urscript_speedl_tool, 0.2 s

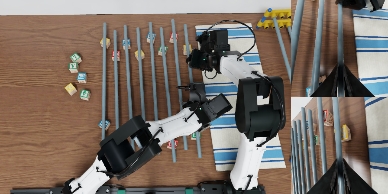R 174 884 488, -44 79 42, 88 48 1, 12. L 180 881 307, 8 81 58, 99 -11 3, 12. Camera 925, 0 94 35, 100 0 0

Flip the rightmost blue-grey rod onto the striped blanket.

speedl(in_tool([0.013, -0.015, -0.023, 0.01, 0.01, -0.01]), a=5) # right
rq_move(255) # right
speedl(in_tool([0.019, 0.004, -0.022, 0.00, -0.02, -0.02]), a=5) # left
rq_move(255) # left
